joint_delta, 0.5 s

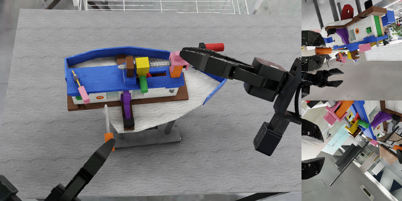R joints -22 -77 29 -116 65 -22 -26, 451 -120 390, 39 92 -2, -63 29 73, 34. L joints -6 56 -78 -130 104 -39 -21, 333 23 239, 75 -65 12, -23 -9 97, 15. Camera 153 3 867, 40 -10 -91, -6 -99 8

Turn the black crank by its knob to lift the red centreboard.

R229641568905446099517501 L482521560514710609468485
